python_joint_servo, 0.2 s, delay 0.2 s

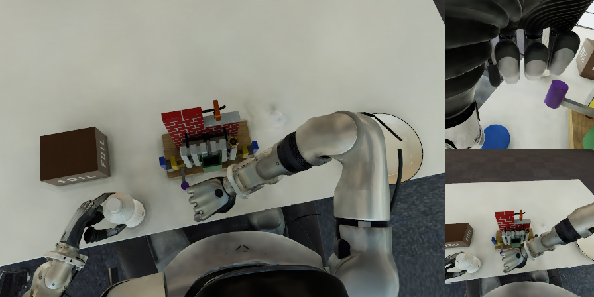R joints -93 -23 127 -17 -29 1 -19, 145 48 53, 1 5 -100, 39 -92 -4, 51, tips -11 -60 139, -10 -125 138, 3 -76 82, 19 -75 79, 34 -83 75. L joints 42 63 -11 17 -11 -54 4, 145 248 69, 14 -80 -59, 99 12 7, 56, tips -14 64 135, -15 133 132, 1 81 78, 15 83 79, 31 83 74. Camera 83 26 718, 28 -2 -96, -8 -100 0
right.servo_j([-1.622, -0.407, 2.221, -0.297, -0.500, 0.012, -0.339])
right.gripper.move(0.051)
right.move_thumb(-0.011, -0.060, 0.139)
right.move_index(-0.010, -0.125, 0.138)
right.move_middle(0.003, -0.076, 0.082)
right.move_ring(0.019, -0.075, 0.079)
right.move_little(0.034, -0.083, 0.075)
left.servo_j([0.735, 1.101, -0.185, 0.291, -0.185, -0.934, 0.069])
left.gripper.move(0.056)
left.move_thumb(-0.014, 0.064, 0.135)
left.move_index(-0.015, 0.133, 0.132)
left.move_middle(0.001, 0.081, 0.078)
left.move_ring(0.015, 0.083, 0.079)
left.move_little(0.031, 0.083, 0.074)

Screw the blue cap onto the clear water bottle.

right.servo_j([-1.584, -0.377, 2.288, -0.325, -0.723, 0.178, -0.286])
right.gripper.move(0.048)
left.servo_j([0.196, 1.099, -0.448, 0.481, -0.457, -1.052, -0.589])
left.gripper.move(0.042)
